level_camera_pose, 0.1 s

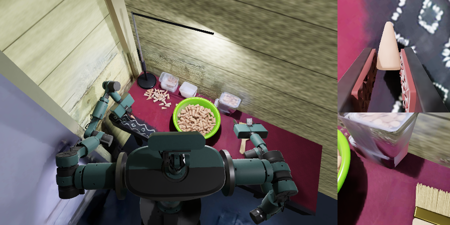R 434 1051 482, -3 58 82, 100 2 2, 86. L -243 1205 592, 37 89 -24, -55 0 -83, 15. Camera 1237, 1 89 45, 100 -1 0
R609763371497558582600502502086 L439801398537589476445500417015

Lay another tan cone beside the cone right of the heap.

L441795399538589476445501417007
